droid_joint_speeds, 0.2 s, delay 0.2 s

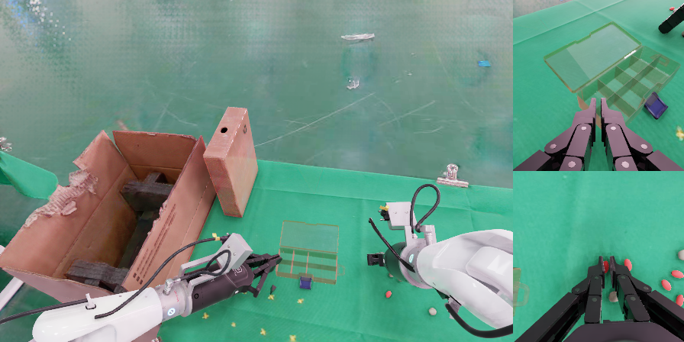R joints 85 -80 -93 48 -129 -43 134, 594 -104 13, 47 8 -88, 17 -99 0, 8. L joints -46 64 20 -35 64 46 21, 532 140 40, 64 -57 -52, -67 -74 0, 4. Camera 227 28 725, 62 24 -75, 22 -97 -12

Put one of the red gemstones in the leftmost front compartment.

[0.12, 0.02, 0.00, 0.36, -0.11, -0.26, 0.27, 1.00, 0.00, 0.00, 0.00, 0.00, 0.00, 0.00, 0.00, 0.97]
